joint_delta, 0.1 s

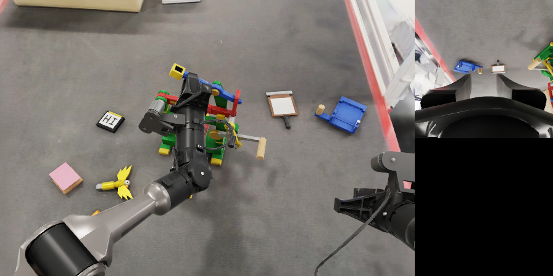R joints -1 60 -52 -1 48 1, 278 -312 231, 61 -1 -79, 3 100 1, 34. L joints -43 126 -92 -59 -55 -17, 528 16 259, 99 3 12, 10 42 -90, 15. Camera 22 -23 795, 56 0 -83, 1 -100 0

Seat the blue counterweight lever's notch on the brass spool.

L501499499499506509513
